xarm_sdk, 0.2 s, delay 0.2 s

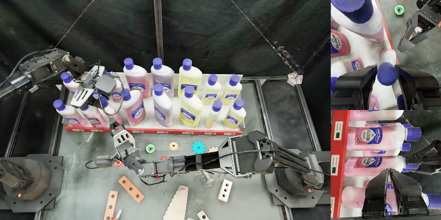R 181 174 138, 81 58 -13, 10 7 99, 0. L 231 194 185, -14 -31 -94, -93 37 1, 28. Camera -140 -20 875, 44 1 -90, -1 -100 -2
right.set_servo_cartesian([180.8, 173.6, 138.3, 97.3, -0.1, 125.7])
right.set_gripper_position(0)
left.set_servo_cartesian([230.9, 194.4, 184.5, 179.3, -20.0, -111.8])
left.set_gripper_position(442)

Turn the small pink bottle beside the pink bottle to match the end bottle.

right.set_servo_cartesian([205.8, 173.4, 140.2, 97.3, -0.1, 125.7])
left.set_servo_cartesian([230.9, 194.4, 185.5, 179.9, -19.8, -111.9])
left.set_gripper_position(0)
